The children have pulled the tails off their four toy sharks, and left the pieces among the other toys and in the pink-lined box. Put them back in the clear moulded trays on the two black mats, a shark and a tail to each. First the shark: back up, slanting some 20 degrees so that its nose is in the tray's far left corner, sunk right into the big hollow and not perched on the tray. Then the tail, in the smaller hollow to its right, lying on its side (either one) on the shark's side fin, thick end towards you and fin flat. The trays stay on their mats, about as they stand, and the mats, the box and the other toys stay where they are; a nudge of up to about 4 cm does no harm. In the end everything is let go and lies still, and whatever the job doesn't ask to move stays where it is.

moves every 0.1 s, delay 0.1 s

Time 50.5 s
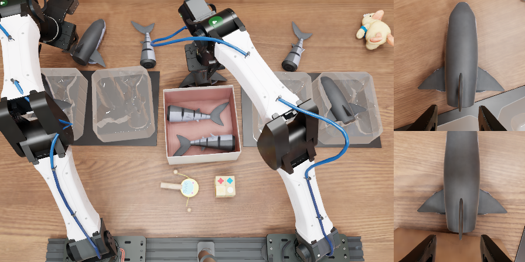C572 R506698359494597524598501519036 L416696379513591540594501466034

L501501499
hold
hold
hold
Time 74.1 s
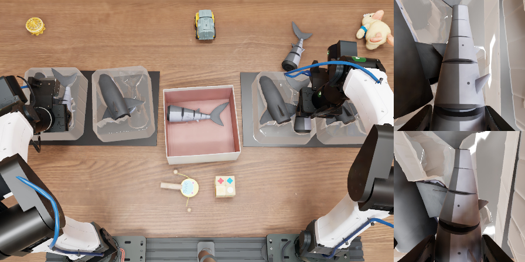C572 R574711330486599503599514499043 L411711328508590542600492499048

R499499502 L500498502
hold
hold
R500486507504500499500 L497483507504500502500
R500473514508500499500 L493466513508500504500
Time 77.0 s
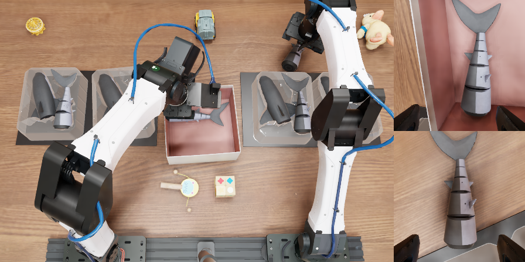C572 R575702380512596525590500456063 L495697334520595526497527404063

L498509495499500503500
L499506497
L499504498
hold
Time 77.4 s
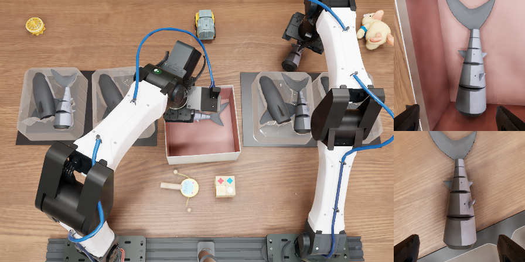C572 R575702380512596525590500456063 L495699332517595525496526403063

hold
hold
hold
R499497499502500500500 L502500507502498504500
R498494499504500500500 L504499514504496509500
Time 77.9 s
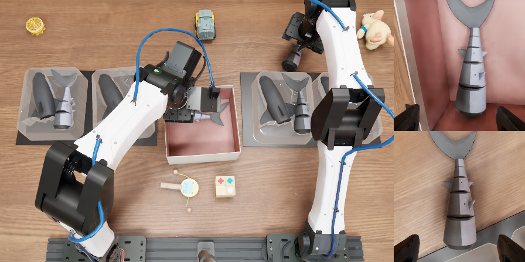C572 R575702380512596526590500456063 L494700332516596525496526403063

R497519494499500500500 L500522510502494512500
R497534491497500500500 L495541505501493514500
R497533493 L492547502500494510500
R498530492497500500500 L490547497499495507500
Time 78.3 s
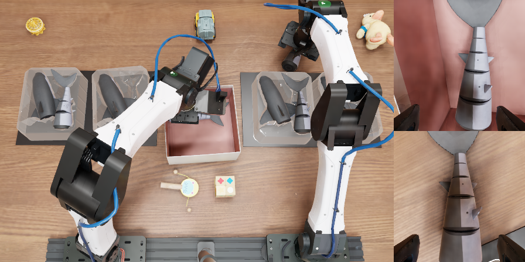C572 R575714380512596524590499456063 L496709334505596526495526404063

R498519494 L493529499500496503500
R498515495 L496516500500497502500
R499512494 L498506501
R499509494 L499503501
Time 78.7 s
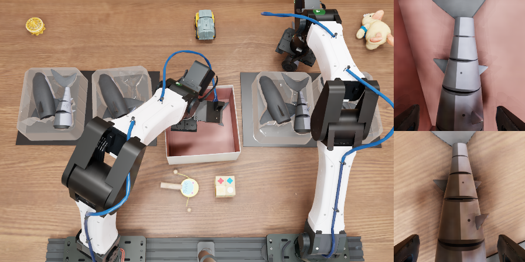C572 R575719380512596524590500456063 L494720333500597525496525403063

R499507495
R499507495
R499507495
R499507495
R498506495
R499504497
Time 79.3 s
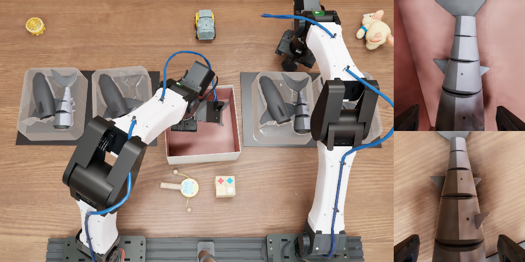C572 R575720379512597523590499456063 L494721334499597525497525403063

R499502498
hold
hold
hold
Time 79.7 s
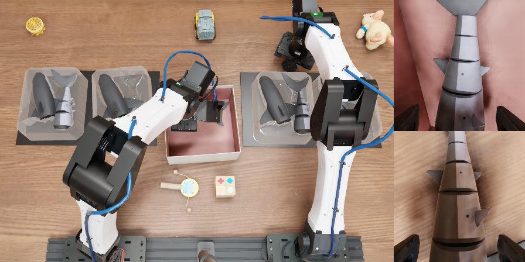C572 R574722378512597522590498456063 L494721334499597525498525403063

hold
R500498501501500500460 L500499500500500500460
R500498501501500500460 L500499500500500500460
R500498500500500500460 L500499500500500500460
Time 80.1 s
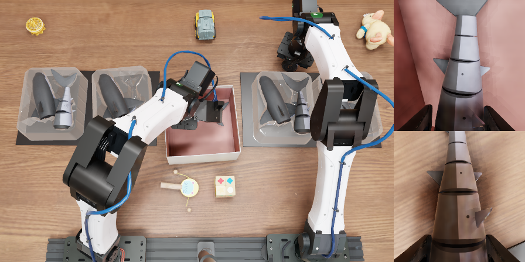C572 R574722378512597522590498456043 L494721334499597525498525403041

R500498500500500500460 L500499500500500500463
R500498500500500500460 L500499500500500500463
R500498500500500500460 L500499500500500500463
R500485506503500500490 L504481508504500497490
R500472512506500500490 L508462515508500495490
R500454512508500500490 L508443514508501493490
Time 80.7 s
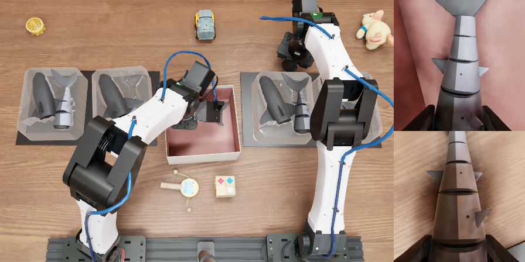C572 R574721378512597522590498456042 L494720334499597525498525403039

R500440513511500500490 L507425513508501491490
R504437501509498500490 L506406511509503487490
R508433493509497499490 L506397509508504484490
R518428484511494497490 L502401508507500482490
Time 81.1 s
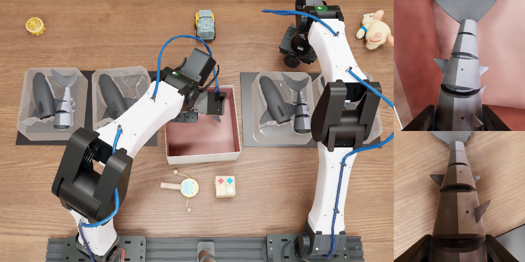C572 R574715378512597522590499456042 L494707334501597526498526403039

R526433475511492496490 L499409508506496481490
R540444467512489494490 L490434508504482483490
R549452460511487493490 L483452509502468485490
R551458454510484492490 L473479507498453487490
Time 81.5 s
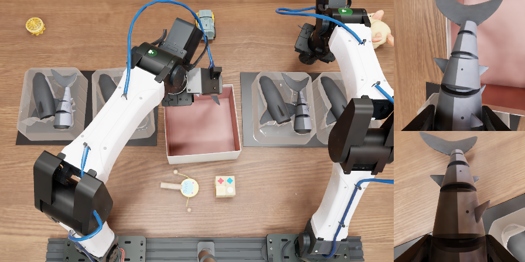C572 R582697369514593534593500462042 L492682336512595529510528404039

R547460454510481492490 L467496506496443489490
R544465455510480492490 L462500511497436490490
R542468456510479493490 L460501513498433491490
R540478456509480494490 L457508511499432492490
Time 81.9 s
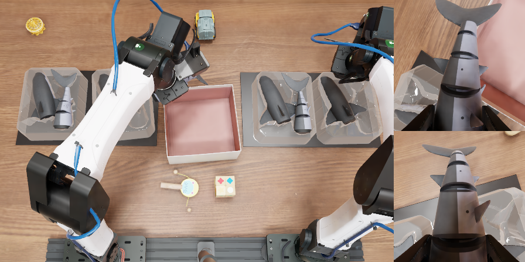C572 R599688354517588544596495473042 L483682338505595529560520422039

R539486457509480494490 L454515508499431493490
R533494462508482496490 L451516508502435493490
R527498467507483497490 L450517509504439493490
R517503479505485499490 L459514509506452495490
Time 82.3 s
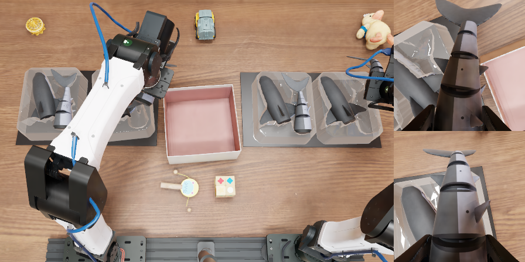C572 R613687340515585550598492483042 L472686339494596527593515468039

R510507487504487500490 L468510508506464497490
R503501496504490500490 L480505504504478499490
R499497499504493500490 L487501503502487500490
R499494501504495500490 L491500502501493500490
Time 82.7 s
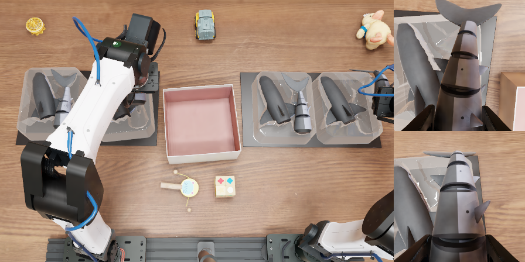C572 R619691334511585552599492492042 L463690341486595528599511509039

R499494501503497501490 L492500502501496501490
R500493501503497501490 L492499502501497501490
R501493501503498501490 L492498502501497501490
R501494501503498500490 L493499502
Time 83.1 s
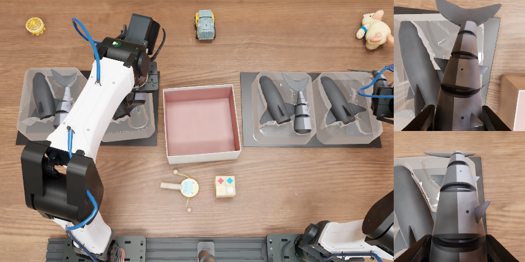C572 R618691334509585553600493495042 L462690341486595527599511513039

R500494501 L496499501
R500495501 L498499501
R501495501
R501495500
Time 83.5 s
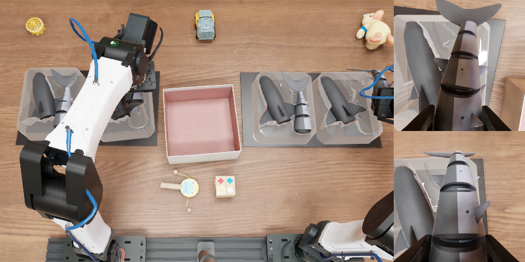C572 R618691334507584554600494496042 L461690342484595527598512514039

R501496500
R501497500
hold
hold
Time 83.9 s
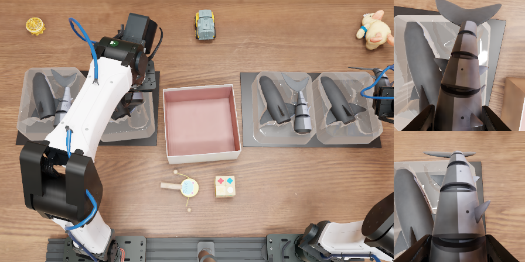C572 R618690334508583555600493496042 L461690342484595528598512515039

hold
R501508498499500501490 L500507498499500500490
R502515496497499501490 L500514497498500501490
R501528490494498501490 L500526490495499501490
R501539486492497502490 L500534485492499501490
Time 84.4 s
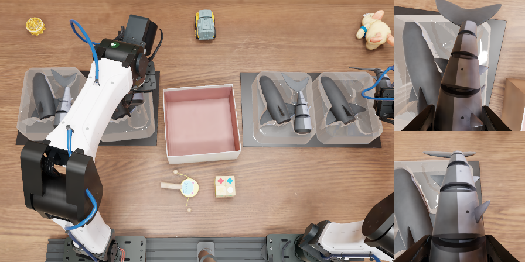C572 R619691334509583555600492496042 L460692342484595528598512515039

R499545482490498502490 L502536480491499500490
R499546480489498503490 L504534479491500500490
R498543483489499502490 L505530483492500499490
R500540488491499501490 L505528488493500498490
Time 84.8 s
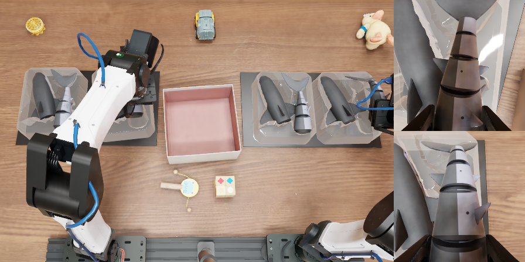C572 R619698329507586551600493498042 L459701337482596521598515515039

R499535491492500501490 L506524492495500498490
R499532492492500502490 L506520493496500498490
R499525493493500502490 L506513494497501498490
R499520495494500501490 L506508495497501498490
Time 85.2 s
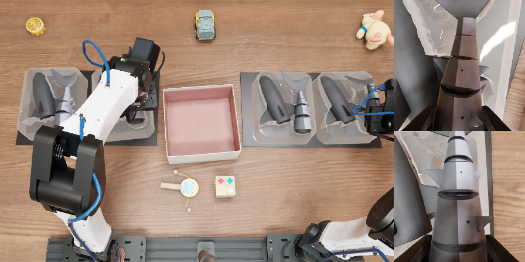C572 R619706327506588547600493499042 L459709335482597516598515515039

R499517495495500501490 L506505495497501498490
R499516495495501501490 L506505496498501498490
R499516495495501501490 L506504496498501498490
R499516495495501501490 L506504496498501498490
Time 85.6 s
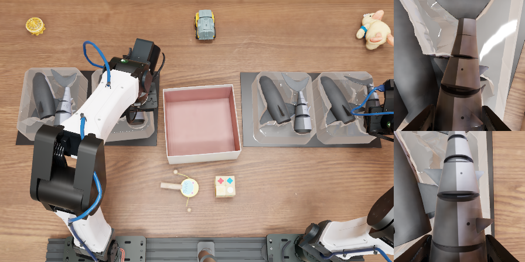C572 R619707327507588547600493500042 L459709335482597516598515515039

R499513496496501501490 L505504496
R499508498 L504503496
R499503500 L503502497
L502501499
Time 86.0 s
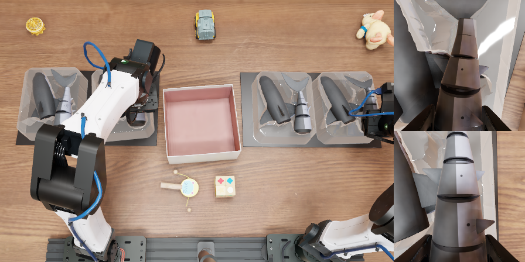C572 R619710326506590543600493499042 L460710334484598515598514515039

hold
hold
hold
R500500500500500501514 L501500499500500500514
R500500500500500501513 L501500499500500500513
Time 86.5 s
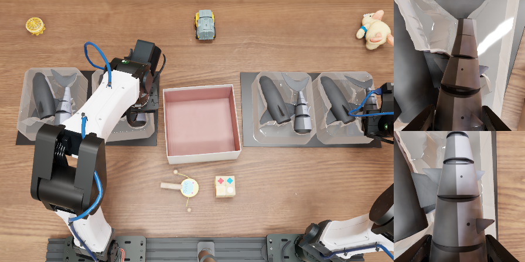C572 R620710326507590543600493499042 L460710334484598515598514514039

R500500500500500500511 L500500500500500500511
hold
hold
hold
